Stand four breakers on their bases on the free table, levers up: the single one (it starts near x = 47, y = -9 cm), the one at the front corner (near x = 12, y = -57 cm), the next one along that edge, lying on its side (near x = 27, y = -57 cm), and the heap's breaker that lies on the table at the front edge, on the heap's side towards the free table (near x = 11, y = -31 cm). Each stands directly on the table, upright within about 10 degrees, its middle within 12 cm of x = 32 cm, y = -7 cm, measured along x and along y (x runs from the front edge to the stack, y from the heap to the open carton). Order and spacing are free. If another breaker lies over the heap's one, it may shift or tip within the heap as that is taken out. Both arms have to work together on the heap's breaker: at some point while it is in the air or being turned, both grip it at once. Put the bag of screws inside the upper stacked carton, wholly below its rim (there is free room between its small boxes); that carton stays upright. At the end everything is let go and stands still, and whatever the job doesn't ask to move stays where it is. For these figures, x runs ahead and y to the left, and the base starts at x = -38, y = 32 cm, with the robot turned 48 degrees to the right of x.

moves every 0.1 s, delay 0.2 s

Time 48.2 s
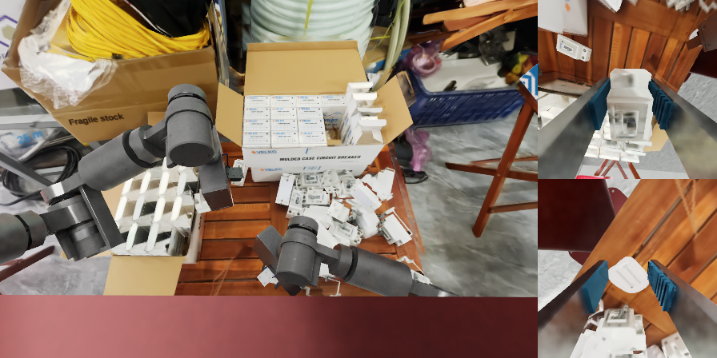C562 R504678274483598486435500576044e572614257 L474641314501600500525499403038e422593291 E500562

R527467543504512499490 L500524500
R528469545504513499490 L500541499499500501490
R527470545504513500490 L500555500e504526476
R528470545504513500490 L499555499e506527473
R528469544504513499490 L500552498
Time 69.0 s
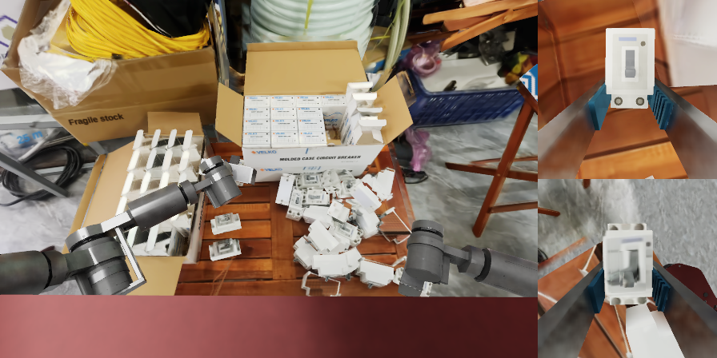C562 R601688273532593481451499413038e629607253 L475687354506591541598502481038e427607276 E500562

R500500500500500500462
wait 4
R500490500 L500493495
R500479500 L500486490
R499472501 L499491478
R497469501 L498498467499500500490
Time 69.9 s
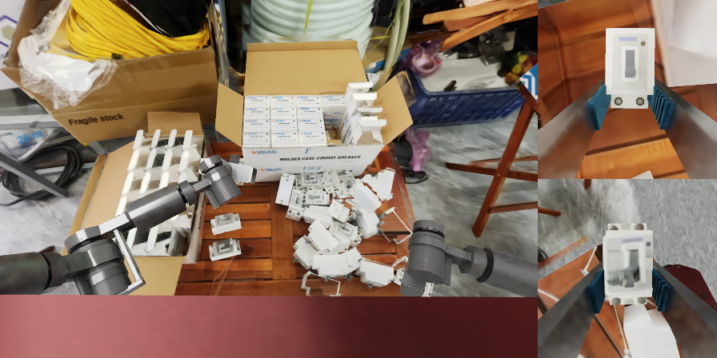C562 R601685273533593481452499412038e629607254 L476684353506591541598502482038e426609274 E500562

R490461504 L497502462
R482454507 L497501462499500500490
R469456512500509500490e462511524 L498504471
R459460516500518500490e450510529 L499508480
R449478517500531501490 L500510489
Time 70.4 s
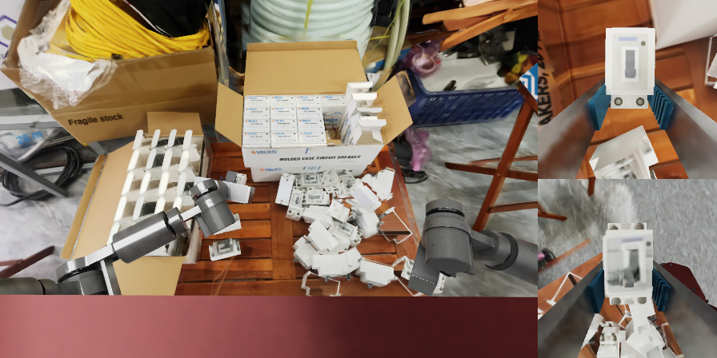C562 R593662276532592479446500416038e621607261 L475684335506592540598501482038e421616263 E500562

R444495518500541501490 L500511495e505504490
R442500518500544501490 L500506498499500500523e506503492
R442501519500544500490 L501502499499500500523
R443501519500544500490 L500500500500500500514
R443501519500544501490
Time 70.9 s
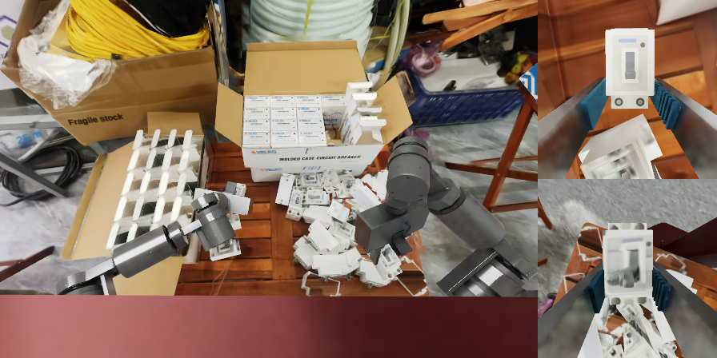C562 R567656284512592463405500468038e599610270 L474687331506592539598502481054e421618258 E500562

R443501519500544501490 L499492497
R443501519500544500490 L499484493
R444501519500544500490 L493473491
R444501519500544501490 L488464491
R448507517501538501490 L481460494e496503494
